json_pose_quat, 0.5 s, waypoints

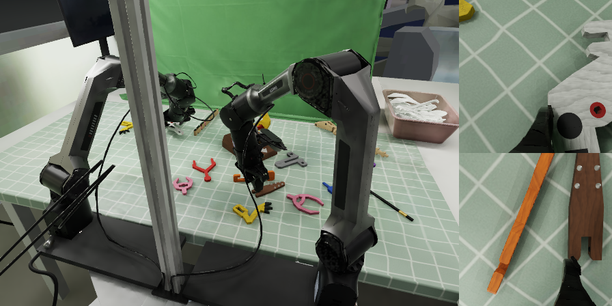R 223 -89 46, 17 -17 -97, -71 -70 0, 38. L 506 297 30, 44 52 -73, 75 -67 -2, 58. Camera -390 -207 531, 81 25 -54, 29 -96 0
{"right": {"position": [0.223, -0.089, 0.046], "rotation": [0.045, 0.916, -0.382, 0.111], "gripper": 0.038}, "left": {"position": [0.506, 0.297, 0.030], "rotation": [0.158, -0.851, -0.378, -0.328], "gripper": 0.058}}

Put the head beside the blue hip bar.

{"right": {"position": [0.280, -0.199, 0.124], "rotation": [-0.089, 0.961, -0.235, 0.113], "gripper": 0.037}, "left": {"position": [0.572, 0.179, 0.147], "rotation": [0.199, -0.872, -0.085, -0.439], "gripper": 0.018}}
